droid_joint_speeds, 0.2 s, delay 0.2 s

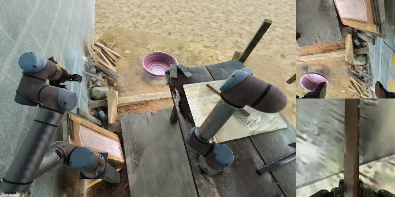R joints 49 -70 112 -132 -91 -78, 489 -642 55, 0 0 -100, -60 80 0, 27. L joints 73 -126 111 -102 -81 -14, 374 451 437, 47 1 -88, 0 100 1, 87. Camera -187 37 1079, 56 -2 -83, -2 -100 0

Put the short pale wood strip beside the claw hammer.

[0.01, 0.00, 0.00, 0.00, 0.00, 0.01, 1.00, 0.00, 0.00, 0.00, 0.00, 0.00, 0.00, 0.01]
